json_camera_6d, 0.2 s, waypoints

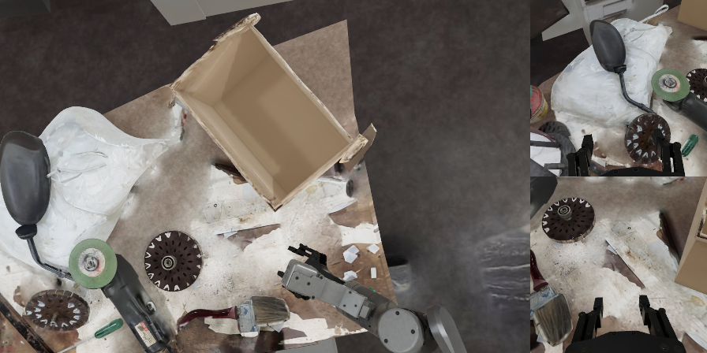R 47 167 719, -61 -21 76, 40 -91 7, 44. L -597 335 653, 22 -76 61, 97 18 -13, 72. Camera 875, -14 -7 -99
{"right": {"position": [0.047, 0.167, 0.719], "rotation": [-0.680, -0.348, -0.645, 0.402, -0.913, 0.068], "gripper": 0.044}, "left": {"position": [-0.597, 0.335, 0.653], "rotation": [0.008, -0.627, -0.779, 0.975, 0.179, -0.134], "gripper": 0.072}}

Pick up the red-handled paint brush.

{"right": {"position": [0.010, 0.188, 0.740], "rotation": [-0.723, -0.269, -0.637, 0.287, -0.955, 0.077], "gripper": 0.044}, "left": {"position": [-0.597, 0.335, 0.653], "rotation": [0.008, -0.627, -0.779, 0.975, 0.179, -0.134], "gripper": 0.072}}
